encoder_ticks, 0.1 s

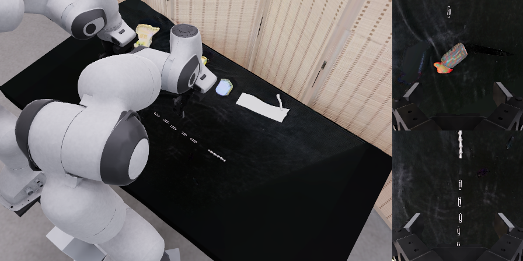R joints -1 -7 18 -138 1 132 62, 459 -111 217, 2 -2 -100, -100 1 -2, 85. L joints 1 -14 -8 -143 -2 129 39, 440 194 236, 0 0 -100, -100 0 0, 85. Camera -70 -540 1130, 43 33 -84, 60 -80 0
2039,1968,2250,479,2062,3549,2748,85,2054,1886,1961,425,2020,3513,2497,85

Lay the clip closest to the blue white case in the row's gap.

2037,1944,2247,472,2089,3520,2719,85,2054,1886,1961,425,2020,3513,2497,85
